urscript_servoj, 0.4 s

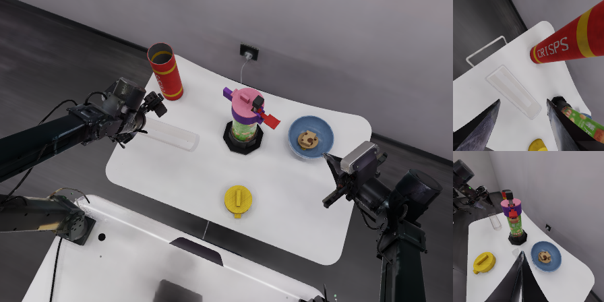R joints -9 76 42 -7 -60 -39, 338 -214 240, 51 79 -34, 84 -54 -1, 0. L joints -14 79 45 -24 -9 -67, 325 244 135, 48 1 -88, 72 -58 39, 76. Camera 75 -68 912, 28 10 -95, 34 -94 0
servoj([-0.1508, 1.3303, 0.7379, -0.1223, -1.0496, -0.6811]) # right
rq_move(255) # right
servoj([-0.2413, 1.3811, 0.7860, -0.4274, -0.1505, -1.1636]) # left
rq_move(36) # left

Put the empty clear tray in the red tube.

servoj([-0.0774, 1.5383, 0.9316, -0.6221, -0.0032, -1.2848]) # left
rq_move(16) # left
